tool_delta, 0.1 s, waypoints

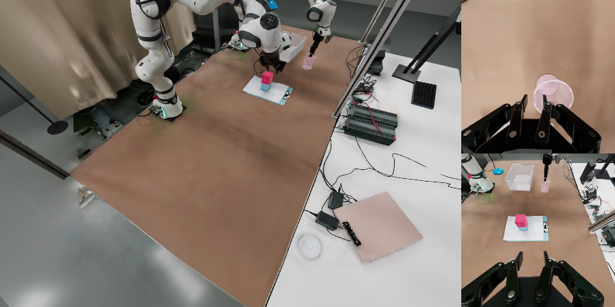R 231 589 969, 25 85 46, 87 1 -49, 52. L 670 803 1551, -3 100 2, -57 0 -82, 39. Camera 898, -1 82 57, 100 1 0

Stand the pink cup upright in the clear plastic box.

R500500500500500500501 L504499508500503500501
